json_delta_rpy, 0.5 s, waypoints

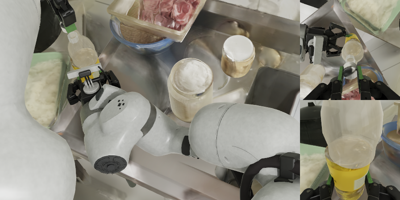R 403 463 79, 71 63 -30, 67 -75 0, 58. L 401 461 289, 0 0 -100, 55 83 1, 30. Camera -13 -6 891, 42 29 -86, 41 -91 -11

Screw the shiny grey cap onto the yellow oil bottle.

{"right": {"position": {"x": -0.9, "y": -0.6, "z": -3.0}, "rotation": {"roll": -0.2, "pitch": 0.0, "yaw": -0.1}, "grip": 0.35}, "left": {"position": {"x": -2.0, "y": -0.7, "z": -20.5}, "rotation": {"roll": -0.2, "pitch": -0.1, "yaw": 0.2}, "grip": 0.10}}
